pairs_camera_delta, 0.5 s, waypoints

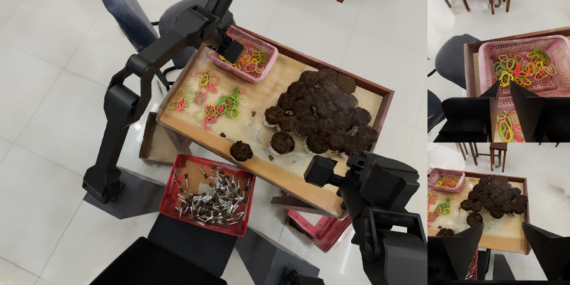R 309 57 545, 26 -41 87, 94 33 -12, 71. L 27 -335 792, 31 -20 93, 80 59 -14, 17. Camera 921, 1 -24 -97

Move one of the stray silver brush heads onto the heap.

R: position x=-111 y=+23 z=+79 rotation rx=-11.2 ry=-3.3 rz=-6.6 grip=-13 | L: position x=-63 y=+46 z=-64 rotation rx=+0.1 ry=-0.1 rz=+0.1 grip=+1
